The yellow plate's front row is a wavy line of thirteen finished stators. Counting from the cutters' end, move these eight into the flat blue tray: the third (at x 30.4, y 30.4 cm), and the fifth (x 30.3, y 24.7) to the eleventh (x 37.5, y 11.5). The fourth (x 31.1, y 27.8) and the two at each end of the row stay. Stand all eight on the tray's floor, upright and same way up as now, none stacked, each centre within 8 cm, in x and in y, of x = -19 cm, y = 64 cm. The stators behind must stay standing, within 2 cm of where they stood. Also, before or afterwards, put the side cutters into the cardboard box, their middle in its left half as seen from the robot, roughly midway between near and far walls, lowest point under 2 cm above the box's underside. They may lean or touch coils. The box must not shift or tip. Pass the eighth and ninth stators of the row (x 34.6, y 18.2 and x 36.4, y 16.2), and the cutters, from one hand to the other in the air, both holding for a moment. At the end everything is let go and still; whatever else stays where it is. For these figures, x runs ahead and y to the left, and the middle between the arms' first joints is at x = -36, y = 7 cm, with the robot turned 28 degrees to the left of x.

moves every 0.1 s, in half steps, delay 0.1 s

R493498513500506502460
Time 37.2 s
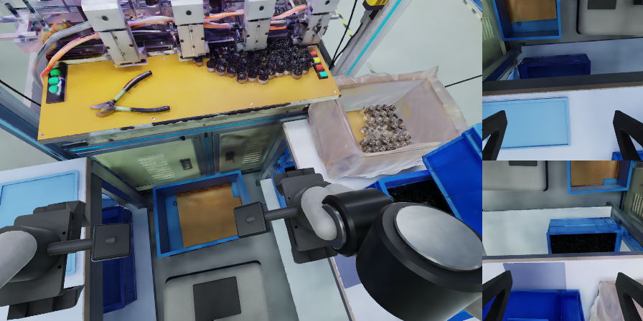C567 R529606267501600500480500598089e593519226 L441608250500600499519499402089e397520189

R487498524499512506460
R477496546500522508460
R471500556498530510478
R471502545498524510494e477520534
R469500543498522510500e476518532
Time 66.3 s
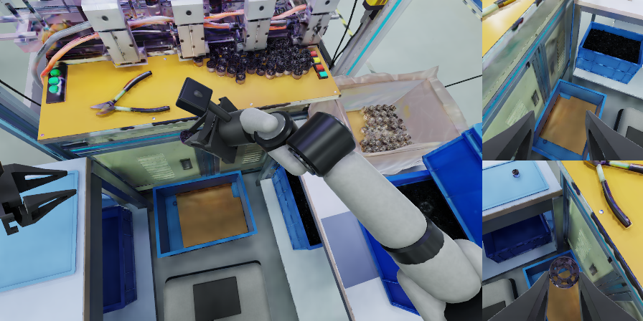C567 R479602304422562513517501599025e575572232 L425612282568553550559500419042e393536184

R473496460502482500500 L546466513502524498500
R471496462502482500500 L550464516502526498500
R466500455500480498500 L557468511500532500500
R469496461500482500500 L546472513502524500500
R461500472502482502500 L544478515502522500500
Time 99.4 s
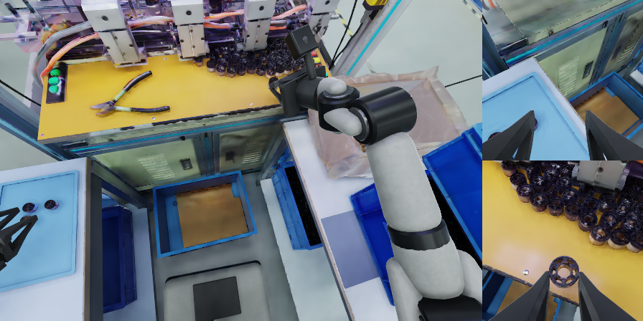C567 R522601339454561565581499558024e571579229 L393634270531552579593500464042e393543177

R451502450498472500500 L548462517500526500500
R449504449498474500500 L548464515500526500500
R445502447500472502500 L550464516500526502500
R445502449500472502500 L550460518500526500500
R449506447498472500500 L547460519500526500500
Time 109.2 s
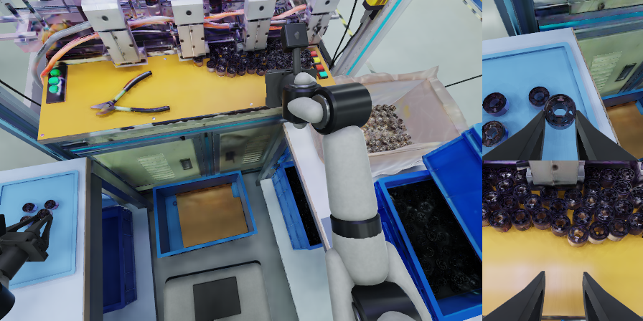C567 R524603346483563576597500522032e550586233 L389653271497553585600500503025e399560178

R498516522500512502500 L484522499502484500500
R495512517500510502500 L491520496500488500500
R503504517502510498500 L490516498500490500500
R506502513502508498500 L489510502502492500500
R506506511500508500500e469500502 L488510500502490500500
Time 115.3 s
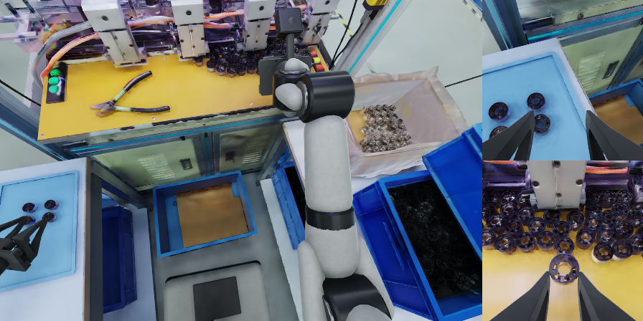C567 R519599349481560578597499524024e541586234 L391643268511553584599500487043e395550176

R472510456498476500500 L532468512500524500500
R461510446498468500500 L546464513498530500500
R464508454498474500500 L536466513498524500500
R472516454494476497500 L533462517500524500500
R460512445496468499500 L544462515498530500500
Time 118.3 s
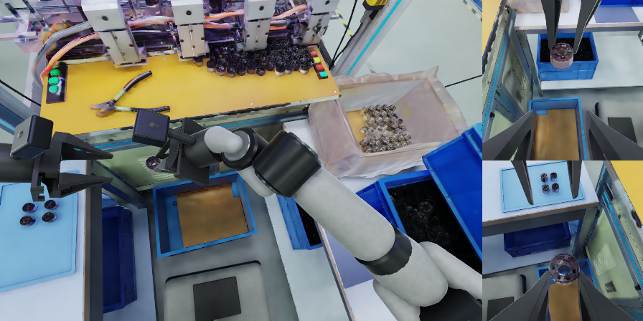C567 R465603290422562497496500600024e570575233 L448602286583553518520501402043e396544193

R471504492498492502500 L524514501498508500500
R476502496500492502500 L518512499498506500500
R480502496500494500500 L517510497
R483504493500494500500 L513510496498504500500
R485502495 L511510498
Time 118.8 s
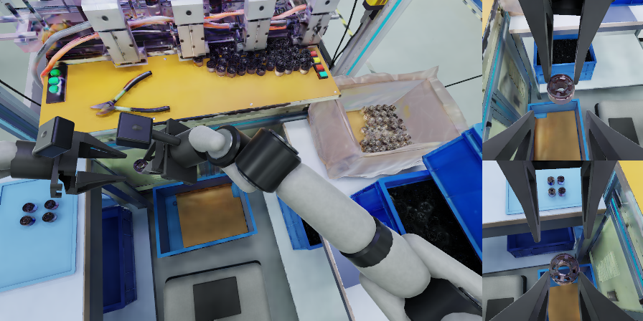C567 R460604289422562493491500600024e566575235 L452604287584553515517501401043e398547196

R487504495500494500500 L513508498498504500500
R485504493 L513510496
R487500495 L511508496496504499500
R491500496 L507506497
R496500497 L503504496
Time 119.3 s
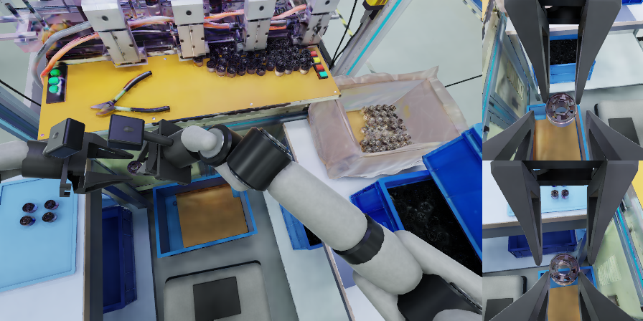C567 R457605288422562491488499599024e564575236 L454605288584553513515501401043e399548197

R498502498 L501504496
L501504496
R496502497 L501504496
R496500497
R499500496
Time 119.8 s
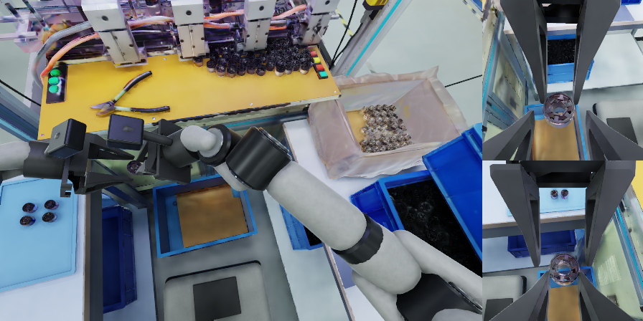C567 R457605288422562491488499599024e564575236 L455606288584553512514500401043e399549197

hold
hold
L500500500500500500495
L500500500500500500495
L500500500500500500492
L500500500500500500492
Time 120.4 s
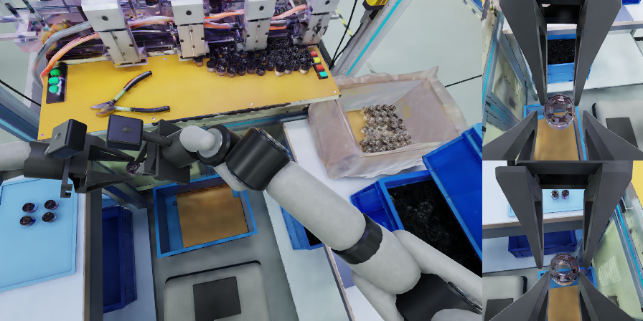C567 R457605288422562491488500599023e563575236 L455606287584553512514500401036e399549197

L500500500500500500492
L500500500500500500492
L500500500500500500492
L500500500500500500492
L500498500500500500495
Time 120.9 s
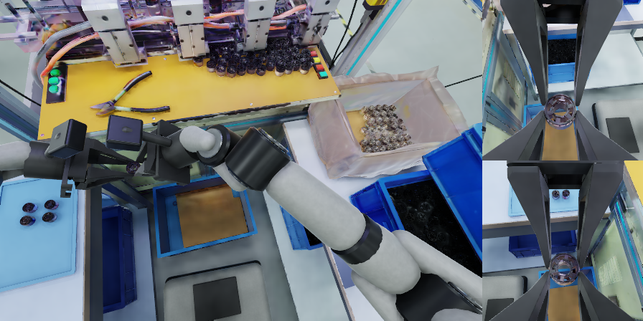C567 R457605288422562490488500599023e563575236 L455606287584553512514500401025e399549197

L500498500500500500495
L500500500500500500506
hold
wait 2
R500500502500498500514
R500500500500498500507
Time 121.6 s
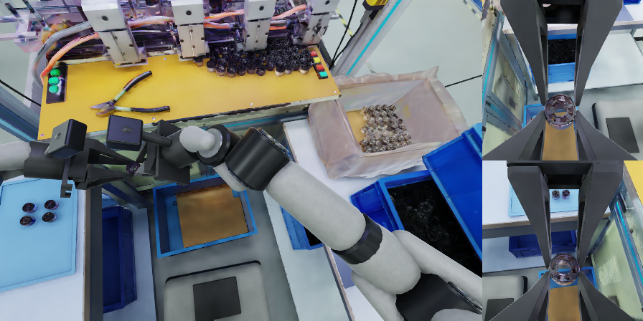C567 R457605288422562490488500599025e563575236 L455606287584553512514500401024e399549197

hold
hold
hold
hold
hold
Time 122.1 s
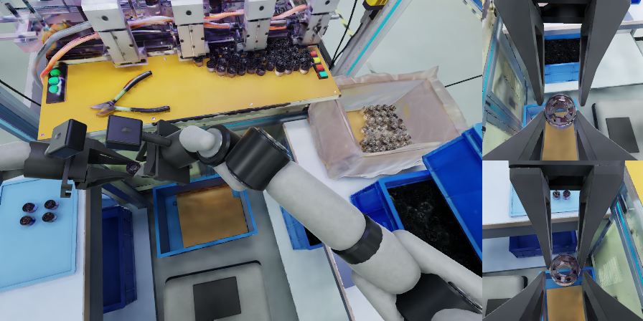C567 R457605288422562490487500599031e564575236 L455606287584553512514500401024e399549197

R506496503 L494496499
R510492502 L488492498
R522484502500506500500 L474482497500496500500
R535474507500512500500 L460474496502490500500
R547478519498524500500 L442484495502478500500
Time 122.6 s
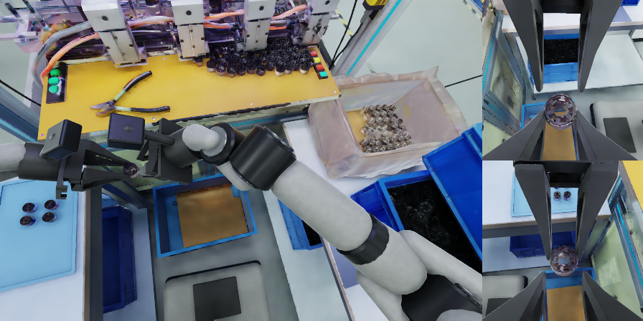C567 R459602288422561491487499599031e565575235 L452605286584553512515498401024e398547195

R554490529498532498500 L436496494504468501500
R558504536496538497500 L430518485502464502500
R559504542498540500500 L432536475500464502500
R539506528498526500500 L459530480498478500500
R536510525498524498500 L461528482500480500500
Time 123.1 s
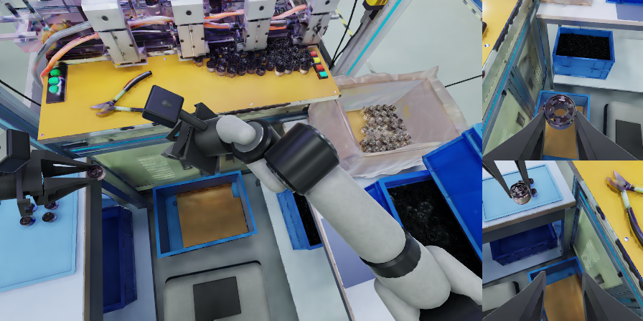C567 R471598297422561512514499599031e570577231 L438606283578553533539500408024e394540187

R545508539498532498500 L452528487502472500500
R538506534498526500500 L456526485500476500500
R535504531498526500500 L457536480498476500500
R540502536500532502500 L446534484502470500500
R535502531500526502500 L458528484500478502500
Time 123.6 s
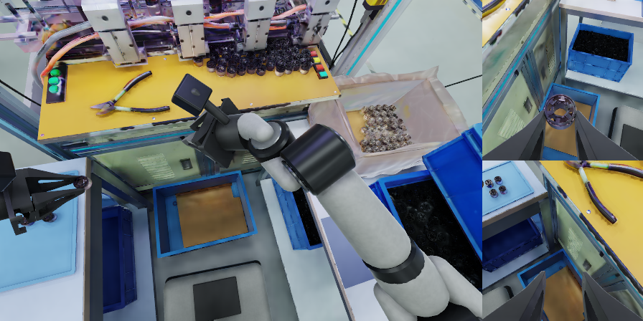C567 R481599305427562528535499594031e570580228 L429612281571552548555501417024e393538182

R535506529498526500500e495510493 L455532479498478502500
R542504538498532500500e489512494 L444532483502470500500
R537504531498526500500 L454528485500476500500
R537506531498526500500 L455536477496476499500
R545508539498534500500 L446532484500470500500
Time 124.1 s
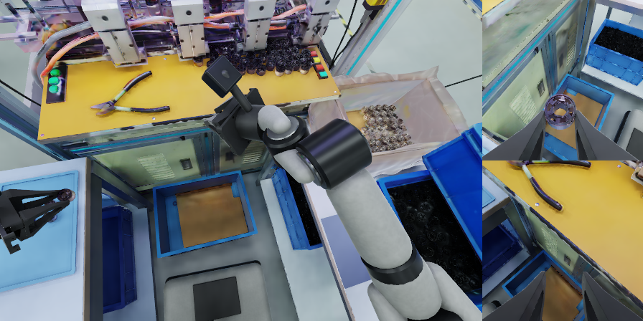C567 R490598314434561544555499583031e568584226 L419620276560553560571500429024e393537179

R539508532498526500500 L456524485502478502500
R538506534498526500500 L453534479500476502500
R551506542498534500500 L445534481502470500500
R542506535498528500500 L454528483500476502500
R537508531498526500500 L454534477498476502500
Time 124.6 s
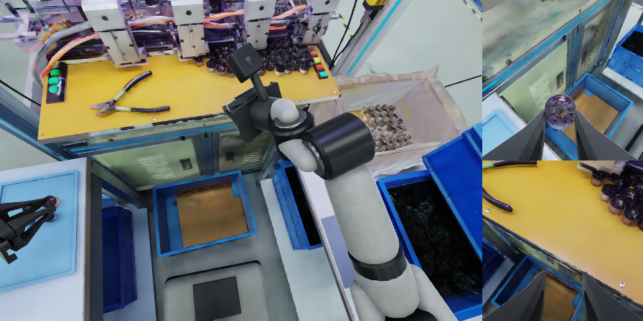C567 R500598324446560559574500568031e562588225 L408627273546552572584500446024e393539177

R547508540498534498500 L445532481500470500500
R541508530498528498500 L454526485500478500500
R539506530498526500500 L457532480498476502500
R549508540498534500500 L446532482502470500500
R543508533498528500500 L460526484502478500500
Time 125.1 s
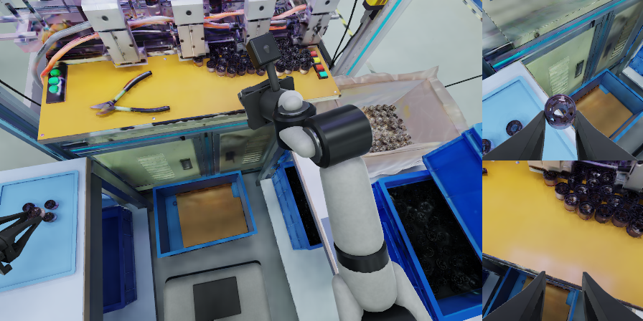C567 R509599332461560569587500550031e554590226 L397633269531553579593500463024e393542176

R537506529498526500500 L459536480498476500500
R549506540498534500500e464496518 L450536484500470500500
R541504530498526500500 L459526488502476500500
R532498533500524500500 L461536482500476502500
R541500542500532500500 L452538485502470500500
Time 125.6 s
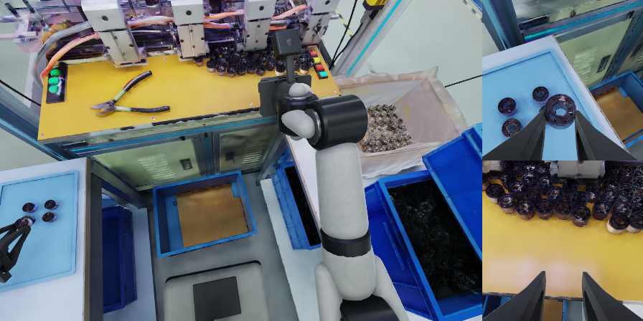C567 R519602340478562575596500528031e546590228 L387642264515554583598500482024e394547175

R534500533500526500500 L463528491502476500500
R527500530502524500500 L472534487500478500500
R528506534502526500500 L469536492502476500500
R528508536500526500500e439484519 L467538492502476500500
R515502519500514500500e453490511 L481526490500486500500
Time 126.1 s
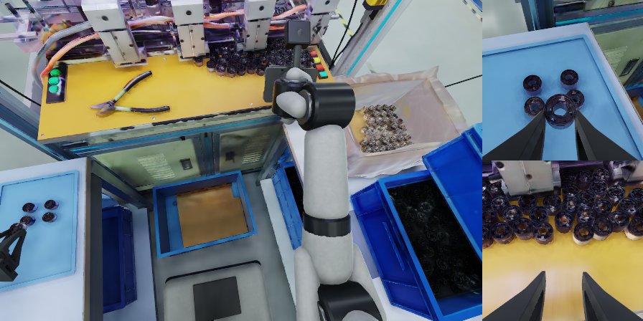C567 R528603349496562578600499506031e537587233 L379650262499553585600500502024e396554175

R497502516500510502500 L487518495500488500500
R499510518500512502500 L480514500502486502500
R504512519500514500500 L478516498502486502500
R508508514500512500500 L487520493500488500500
R506506511500510500500e462488505 L487516493500490500500
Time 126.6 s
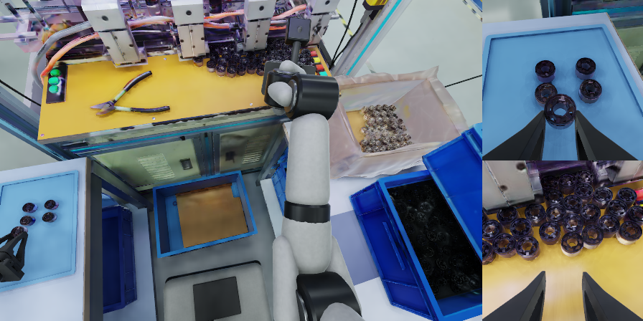C567 R528605353503562578600500496031e529584235 L376655260491553584599500510024e398560175

R506504509500510498500e460486505 L486510497502490502500
R497506507500506502500 L486508497502490502500
R496506509500506502500 L488510498500492502500
R504504509500508500500 L488510498500492500500
R505504505500506498500 L486506497500492500500
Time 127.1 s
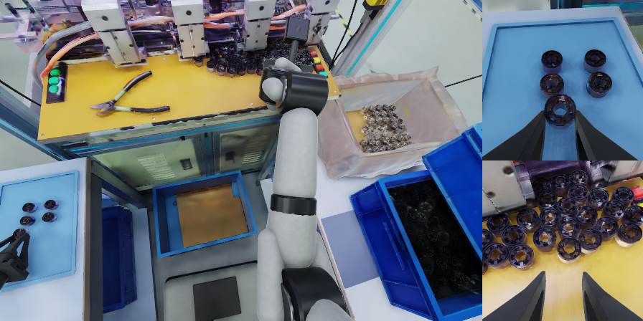C567 R529607356507562578600501490031e523582237 L375658260487553584599500516024e399562175

Re477492502 L491504496
R504500501e480494500 L493502497
L492502499
L492500499
L493500497
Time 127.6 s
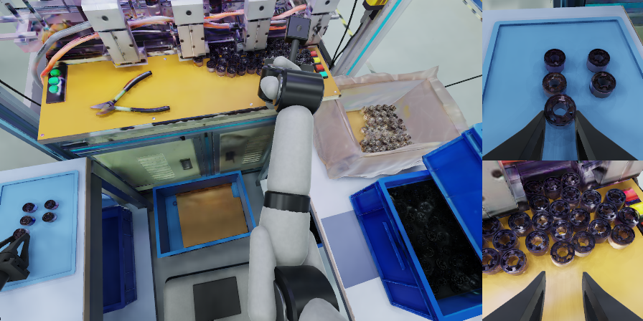C567 R530607357511562578599499488031e520580237 L374659260486553584598499517024e400563176

L494500499
hold
hold
hold
hold
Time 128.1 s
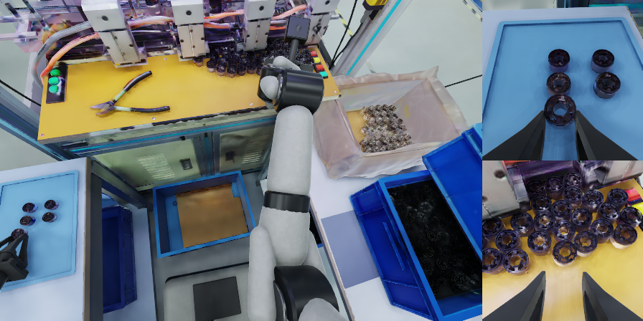C567 R530607357510562578599499488031e520580238 L373659260484553583598500518024e400564176

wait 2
R502508509 L500506500
R503514515 L500512500
R503514517 L502514498
R503506517 L506512499
R505502515e490482512 L506510501
R504502513e488482510 L506506503
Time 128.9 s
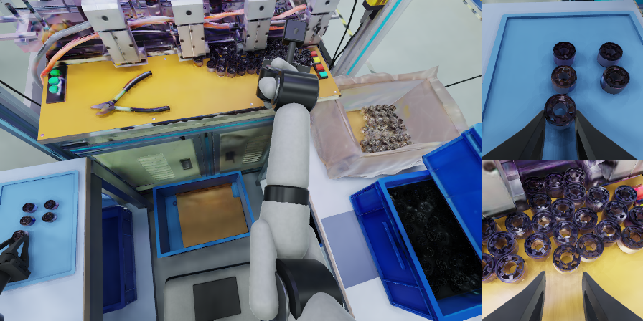C567 R530611360510562578599499487031e520578240 L372662259483553583598500520024e401566176

R498502512 L506506503
R492502511 L506508503
R496500511 L506508503
R500502508 L508504501
R501500504 L508502501
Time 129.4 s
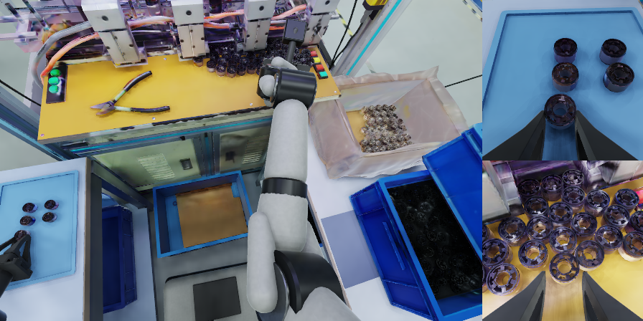C567 R530612362511562578599499487031e519575242 L372663259482553583598500521024e402567176

R504496503 L506500501
R504496503 L506500503
R502498502 L506500503
hold
hold
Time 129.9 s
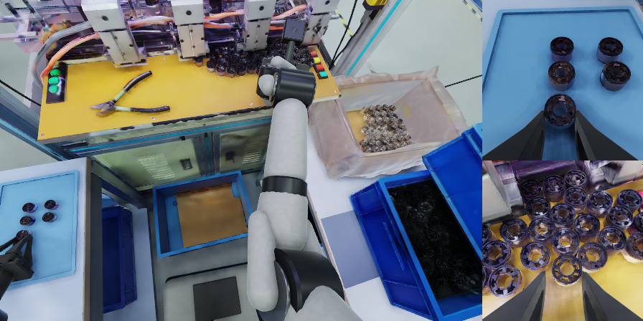C567 R530612362510562578599499488031e519574242 L373663259484553583598500520024e402568176

hold
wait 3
R502500500500500500495 L500500500502500500524
R502500500500500500495 L500500500502500500524
R502500500500500500492 L500500500500500500516
R500500500500500500492
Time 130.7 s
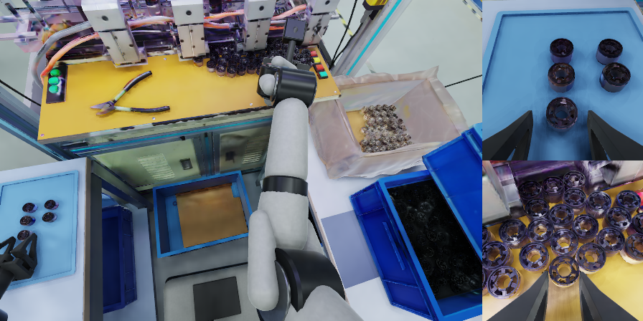C567 R530612362510562578599499487025e519574242 L373663260484552584598500519046e402568176

R500500500500500500492
R500500500500500500495
R500500500500500500495
R500500500500500500506
hold
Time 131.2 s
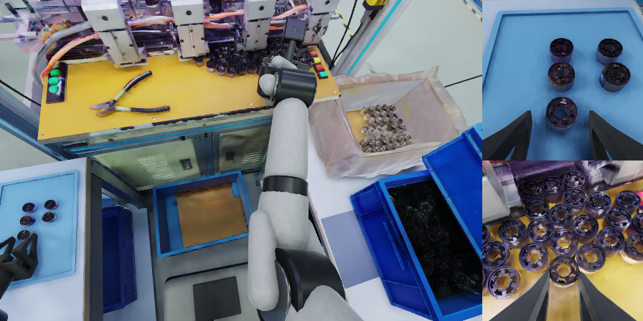C567 R530612362510562578599499487024e519574242 L373663260484552584598500519047e402567176

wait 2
R500496498 L501494496500500500495
R500490498 L501486492500500500495
R499482496 L502470488500504502500
R500476492 L495458483502506502500
R497466485 L495440483502516502500
R498460477 L497426485500524502500
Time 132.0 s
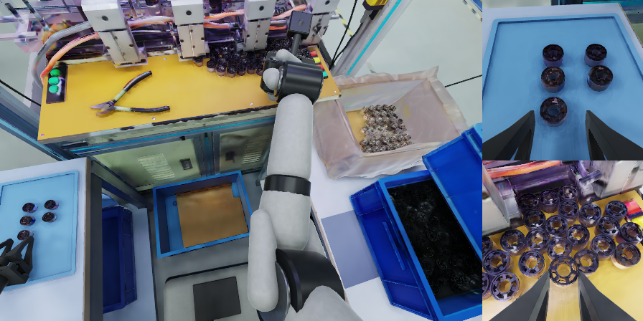C567 R532607362511561579599500487024e519575241 L375658258488553584599499514042e399561175

R483474460498486500500 L513426496500532502500
R467484449498476502500 L522430510502532502500
R459504439496468499500 L538434528504532503500
R463514436494466497500 L546442527502532500500
R478518453496476497500 L531464518502522500500
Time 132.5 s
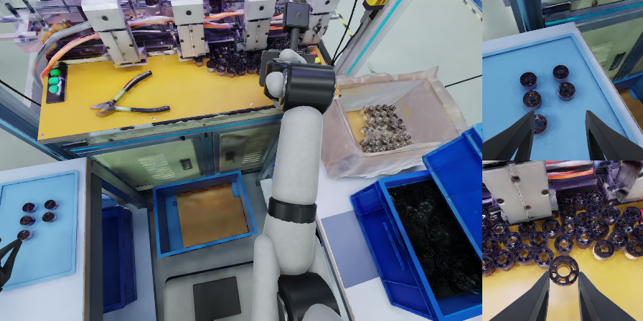C567 R524599353496560580600500505024e523584234 L382643258510553584599499488042e394547174

R471512458498476500500 L531466518500522502500
R457508449498468500500 L546464523500528500500
R463502458498474500500 L536464523502520500500
R469506458496474499500 L534462525504520503500
R461506448496468499500 L544462525500526502500
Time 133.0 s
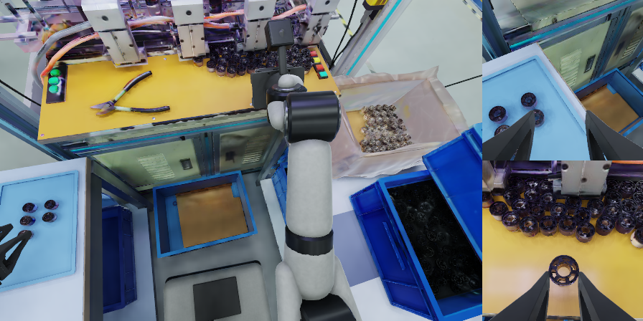C567 R516600343478560577596500528024e533591227 L391636262526553581595499469042e393541175

R465506457498474498500 L536466523502522500500
R465508457498474498500 L534464525502520500500
R457506449498468500500 L546462523502526500500
R464504456498474500500 L539466522502522500500
R467508457498474500500 L536462527504522501500
